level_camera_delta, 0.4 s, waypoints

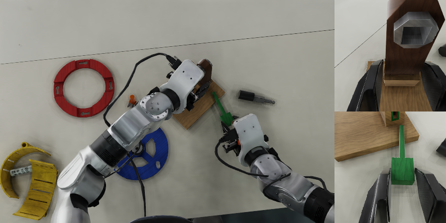R 138 894 213, -37 53 77, 90 -1 44, 24. L 73 851 306, 60 51 61, 71 2 -71, 39. Camera 919, 0 97 26, 100 0 0

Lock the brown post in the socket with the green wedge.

R497491504502500502476 L500503499498500501461
